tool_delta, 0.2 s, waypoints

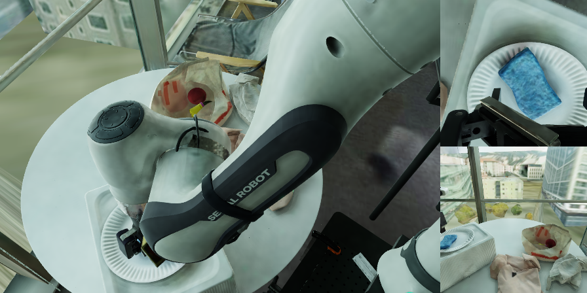R -117 605 253, 1 100 0, -71 1 -71, 87. Camera 862, 0 78 63, 100 0 0

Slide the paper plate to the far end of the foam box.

R549514570500499506500
